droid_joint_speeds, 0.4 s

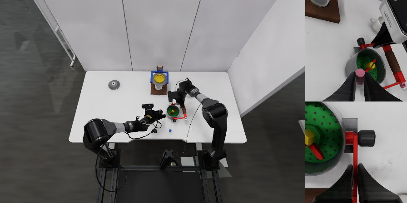R joints 25 119 -86 1 61 -72, 365 -129 69, -1 6 -100, 100 10 0, 5. L joints -60 91 -38 -55 -22 3, 263 1 135, 64 -51 -57, -20 -83 52, 10. Camera -151 46 1043, 47 0 -88, 2 -100 1

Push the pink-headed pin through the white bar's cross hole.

[0.00, 0.00, 0.00, 0.00, 0.00, 0.00, 1.00, -0.59, 0.47, -0.43, 0.03, -0.53, 0.65, 1.00]
